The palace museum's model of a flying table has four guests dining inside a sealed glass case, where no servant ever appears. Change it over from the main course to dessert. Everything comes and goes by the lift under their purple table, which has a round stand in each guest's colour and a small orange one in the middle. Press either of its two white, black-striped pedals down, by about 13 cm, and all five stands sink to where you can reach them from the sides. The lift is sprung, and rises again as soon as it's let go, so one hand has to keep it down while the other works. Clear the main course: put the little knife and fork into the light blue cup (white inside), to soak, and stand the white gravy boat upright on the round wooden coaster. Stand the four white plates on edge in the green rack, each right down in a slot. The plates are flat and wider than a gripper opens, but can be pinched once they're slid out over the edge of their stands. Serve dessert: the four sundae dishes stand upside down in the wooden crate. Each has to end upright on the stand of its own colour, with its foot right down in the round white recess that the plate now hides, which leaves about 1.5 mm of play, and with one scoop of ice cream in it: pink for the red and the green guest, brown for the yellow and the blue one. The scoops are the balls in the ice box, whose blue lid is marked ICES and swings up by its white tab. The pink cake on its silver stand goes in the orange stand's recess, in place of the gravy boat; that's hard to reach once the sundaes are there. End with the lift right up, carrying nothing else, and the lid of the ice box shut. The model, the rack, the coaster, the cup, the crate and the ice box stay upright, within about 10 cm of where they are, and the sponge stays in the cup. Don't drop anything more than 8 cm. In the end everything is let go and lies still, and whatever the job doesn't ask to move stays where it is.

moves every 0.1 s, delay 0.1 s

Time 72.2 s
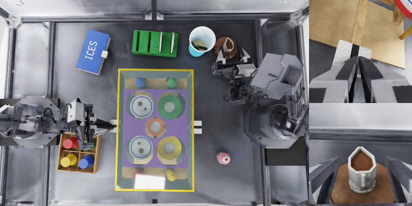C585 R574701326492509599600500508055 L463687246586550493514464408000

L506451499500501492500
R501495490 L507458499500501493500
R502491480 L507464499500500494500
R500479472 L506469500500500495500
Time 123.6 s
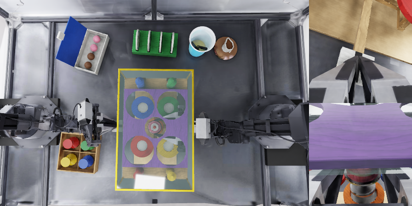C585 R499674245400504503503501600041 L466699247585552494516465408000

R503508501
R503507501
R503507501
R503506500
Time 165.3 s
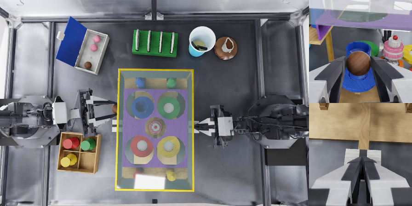C585 R536699244415553496495500600000 L472665261599508513513499401028

L505498500
L504498500
L504498500
L503498500
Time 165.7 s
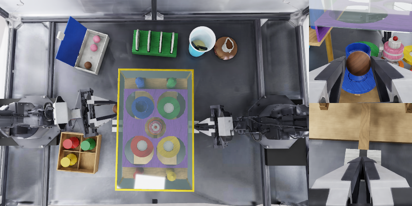C585 R536699244415553496495500600000 L473665261599508513513499401028

L502499500
hold
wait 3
L509500502
L519500503
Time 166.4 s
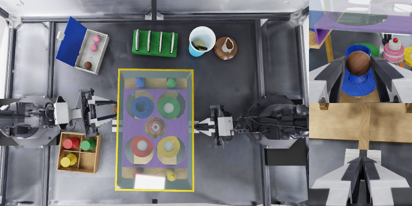C585 R536699244415553496495500600000 L474665261599508513513499401028

L527499505
L530500507
L529500506
L526501505
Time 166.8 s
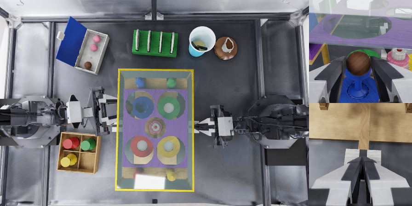C585 R536699244415553496495500600000 L483665262599508513513500401028

L522504505
L519506504
L512507504
L506509503
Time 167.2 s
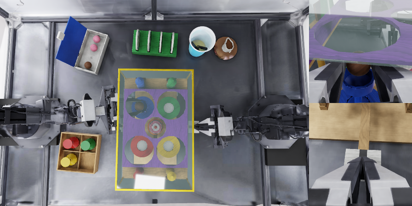C585 R536699244415553496495500600000 L491667263599508513513500401028

L502506502
L500501502
L500498502
L500498502
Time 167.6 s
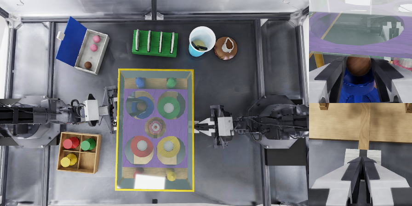C585 R536699244415553496495500600000 L492670263599508513513500401028

L500497501
L499498501
L499498501
L499498501
L499498500
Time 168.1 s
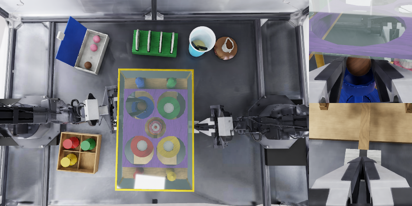C585 R536699244415553496495500600000 L492669263599508513513500401028

L499498500
L499499500500500500514
L499499500500500500511
L499500500500500500507
hold
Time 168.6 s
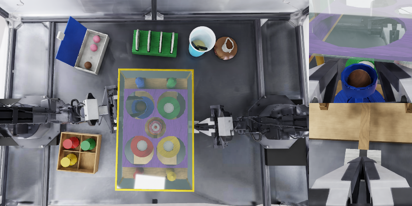C585 R536699244415553496495500600000 L492669263599507513513499401038

hold
hold
L493496499
L485490498
L467489494
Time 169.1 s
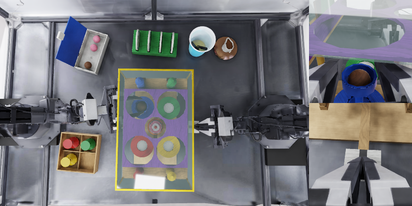C585 R536699244415553496495500600000 L490667263599507513513499401038

L453493491500501502500
R500487500500500501500 L451492482499505507514
R500473500500500503500 L455491473499509512514
R500460500500500505500 L459495465500513520508
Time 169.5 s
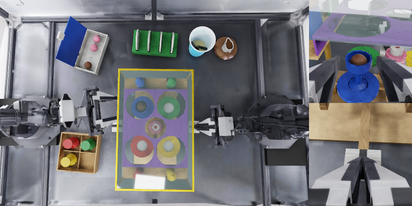C585 R536697244415553496495500600000 L475662260599510511511498401047

R499453500499500506500 L462500460502516525500
R498449499499500507500 L458509460505517532500
R497447500500500508500 L455512462508518534500
R496454499500500507500 L448516466510519539500
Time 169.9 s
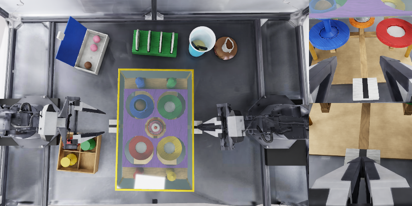C585 R537682245412548496495500600000 L460662248592539495493502400052

R496461499499500505500 L442519467511520543500
R496468499498500504500 L440521471512519546500
R496471499499500504500 L441521474513518547500
R498472501499500504500 L444520477514517547500
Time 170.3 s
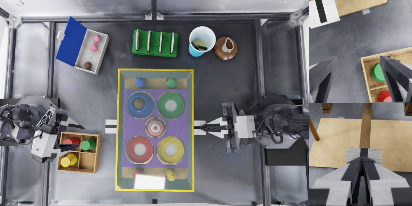C585 R537671244410544495494500600000 L439669238558580485468506405052

R502473502499500503500 L446520478516517546500
R505477502 L457523481514514538500
R505479503 L468526484512511530500
R506479502 L484528491507505517500
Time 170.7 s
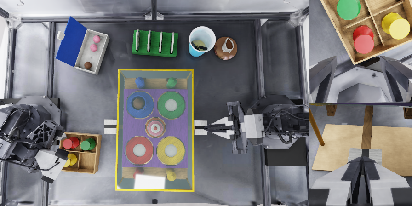C585 R539665244410542493493501600000 L421677232511599495449501414052

R508478502 L494527494503502508500
R504483501 L498519497501501504500
R500488502502502502500 L498511499502501503500
R497491500503501502500 L498505499
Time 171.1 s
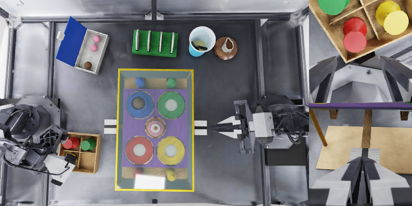C585 R542661244410542493494503600000 L419684230502600498447500415052

R496492499 L498504500
R496492499 L497504500501501503500
R496492499 L498503500
R497495499 L498502500
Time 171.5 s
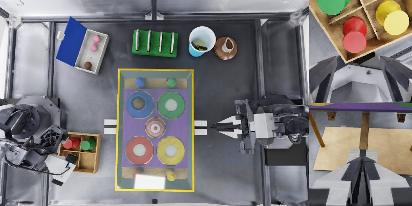C585 R542660245409542495494501600000 L418685230501600499447500415052

R498497499 L499502500
R499498499
hold
hold
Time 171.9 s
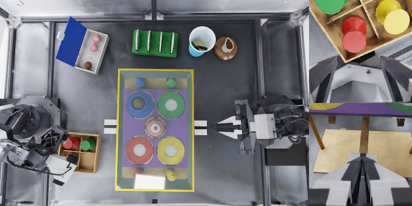C585 R542659245409541495494500600000 L418685230500600500447500415052

hold
hold
hold
hold
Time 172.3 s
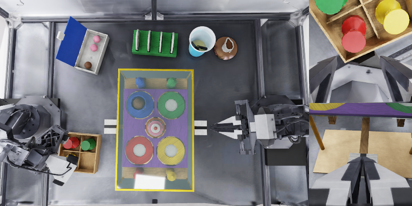C585 R541659245409541495494500600000 L418685230499600500446499416052

hold
L502510501
L504521502
L504526503
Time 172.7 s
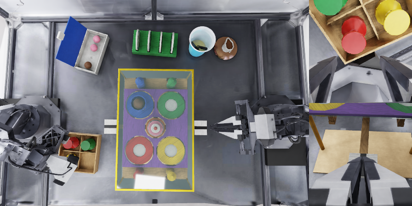C585 R541659245409541495494500600000 L418687230499600500446499416052

L504526503
L502522502
L501520501
L500512501
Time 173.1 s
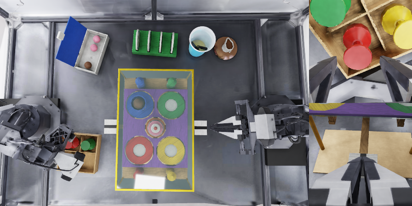C585 R541659245409541495495500600000 L419696231499600500446499416052

L500506501
L500502501500499500492
L500501500500499500492
L500501501500499500484
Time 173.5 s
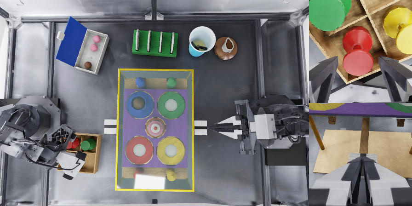C585 R541659245409541495495500600000 L419698231499600500446499416047

L500500501500499500484
L500500501500499500484
L500500500500499500484
L500500500500500500492
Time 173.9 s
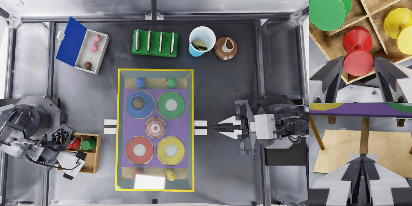C585 R541659245409541495495500600000 L419698231499600500446499416035

L500500500500500500492
L500500500500500500492
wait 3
R495495509493505506540 L500491500
R491490518487509512540 L500482500
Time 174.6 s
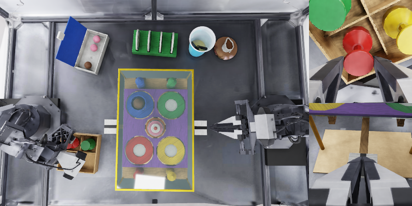C585 R541658245408540495495501600005 L419698231499600500446499416035

R488480539481516523540 L501473499
R490475554478519530527 L504467497
R494468565483519534514 L504457498
R498464568491517535505 L505448498
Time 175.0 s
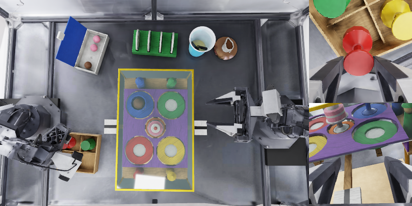C585 R537648259401510507510524596055 L418690231498600500447499415035

R496464566501512531500 L516451512499494488490
R492464565508508527500 L527457527498487477490
R483463565514504523500 L538465545500479467490
R478465564518500520500 L544471556502475462490
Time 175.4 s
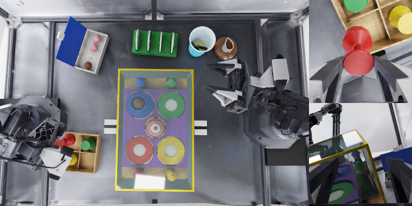C585 R533635283406474521514528595057 L424675237514599499456506411035

R478471565519497519500 L544475562504475462490
R482475567520495518500 L542476565506475463490
R485477556516495515500 L541474565508477464490
R485477543512495512500 L539472564510479466490
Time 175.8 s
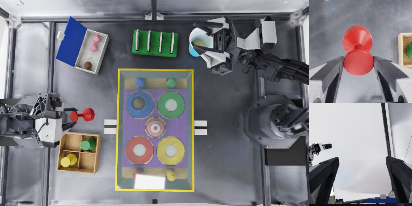C585 R525625307414451510506509599057 L439667258555583514493521403035

R482479521507496507500 L538468563510482467490
R481479507504498504500 L538465561510485467490
R488485499 L540463559508489468490
R495490496 L543461555507493468490
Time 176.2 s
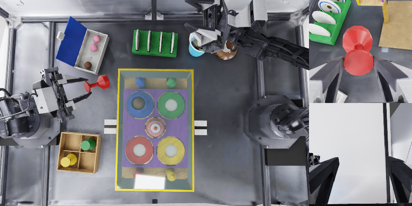C585 R519620316418443502502501600057 L453656280577552536525527407034

R500494498 L546459552505498467490
R502495499 L548453549504502465490
R502495499 L553449545504509464490
R502494499 L555448542504513462490
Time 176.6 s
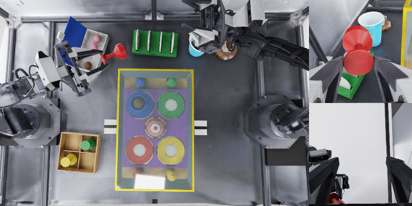C585 R518619315418443502502501600057 L468645298589519541539517409035

R502494498 L555447537502517460490
R502495498 L554447534501521458490
R502495497 L548451524502524459490
R501497498 L543456516504525460490
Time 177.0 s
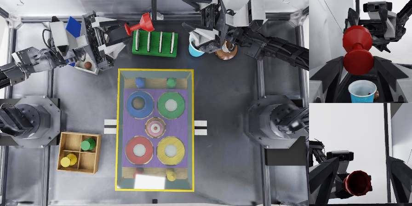C585 R518618315418443502502501600057 L488630312595477523523500403035

R501499498 L531466505504521469490
L521473498504516477490
L510480495504509487490
L505484494503504493490
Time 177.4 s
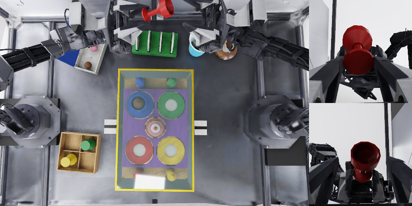C585 R518618315418443502502500600057 L499623316585447503501497400035

L501486494503502496490
L501486494502502497490
L501487494502501497490
L500487494502501497490
